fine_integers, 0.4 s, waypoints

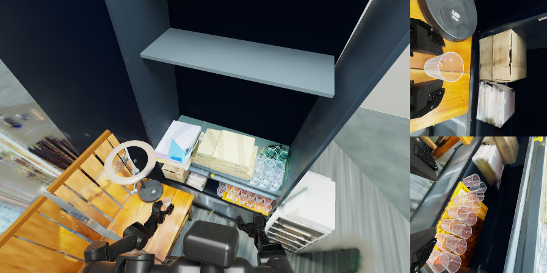R 371 -224 175, 80 13 -59, 17 -99 0, 82. L 467 273 50, 81 -22 -55, -26 -96 -1, 45. Camera -48 33 1397, 63 0 -78, 2 -100 2
37055,-22350,17506,-27251,-2280,-13868,8240,46724,27288,5006,26373,-3573,14263,4475

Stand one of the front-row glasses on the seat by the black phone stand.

37055,-22350,17506,-27251,-2280,-13868,8240,47015,27691,3280,26321,-3568,14316,3374
